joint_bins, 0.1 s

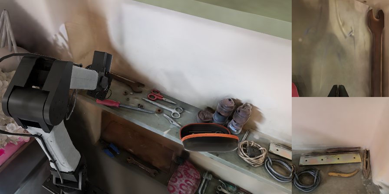R joints -18 52 66 -48 -16 -9, 276 -352 761, 84 2 -54, 0 -100 -2, 98. L joints 17 90 45 -5 -16 -77, 354 469 519, 50 45 -74, 82 2 57, 2. Camera -118 8 1149, 60 32 -74, 48 -88 1

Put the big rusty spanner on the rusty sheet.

128 128 128 128 128 128 255 130 139 139 129 133 129 0
